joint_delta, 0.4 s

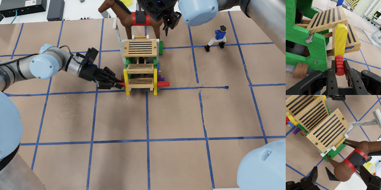R joints 102 -65 73 -117 -81 236, 700 -50 283, 27 21 -94, 63 70 34, 87. L joints -81 -122 -100 -89 36 107, 538 109 93, -25 -86 -45, -90 3 44, 20. Camera 175 -20 791, 40 4 -91, -2 -100 -5

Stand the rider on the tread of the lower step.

R500500500500500500501 L502496480522502503480
